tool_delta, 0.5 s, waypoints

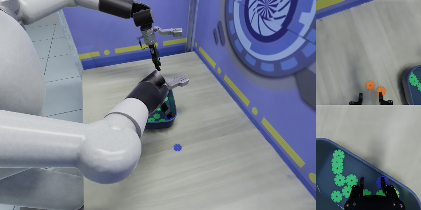R 21 658 602, 22 93 30, 59 13 -80, 41. L -9 577 865, 25 97 -2, -6 0 -100, 40. Camera 681, -2 71 70, 100 2 0

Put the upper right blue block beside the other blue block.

R495484504500499500499 L502502499499500500501
